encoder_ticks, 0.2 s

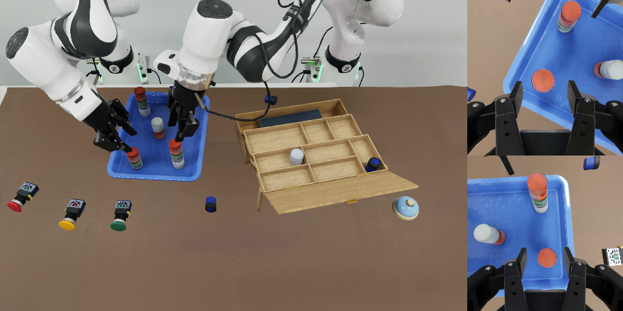R joints 6 -10 -1 -142 37 131 -102, 459 -275 116, 3 47 -88, 99 -11 -3, 53. L joints -36 19 -21 -103 1 142 16, 453 -151 148, 13 -33 -94, -92 -40 1, 53. Camera 1050 -25 873, -58 2 -81, 2 100 1
2116,1930,2031,432,2470,3544,887,53,1642,2262,1811,871,2065,3658,2226,53

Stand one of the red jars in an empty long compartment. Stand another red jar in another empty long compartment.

2117,1920,2018,423,2501,3546,841,53,1629,2279,1821,903,2086,3640,2202,53
